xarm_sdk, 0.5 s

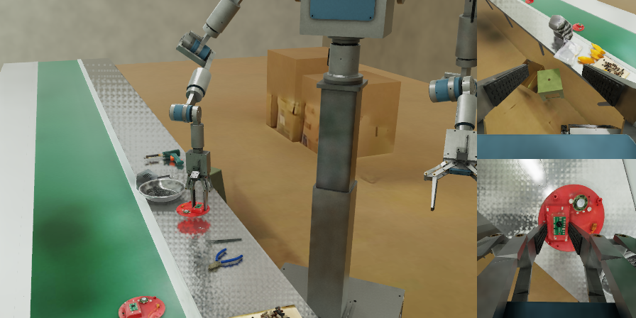R 199 -461 53, 0 1 -100, 12 -99 -1, 38. L 561 406 353, 73 3 -69, 2 -100 -3, 92. Base. Camera 1733 378 875, -86 -38 -34, -41 91 0
right.set_servo_cartesian([198.9, -461.5, 52.5, -179.7, -0.1, 7.1])
right.set_gripper_position(349)
left.set_servo_cartesian([561.0, 405.6, 353.2, -177.9, -46.5, -0.6])
left.set_gripper_position(841)
base.move(0.0, 0.0, 0.0)

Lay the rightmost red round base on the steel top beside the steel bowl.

right.set_servo_cartesian([175.2, -457.6, 52.3, -179.7, -0.2, 7.1])
right.set_gripper_position(185)
left.set_servo_cartesian([561.1, 405.5, 353.2, -177.9, -46.5, -0.7])
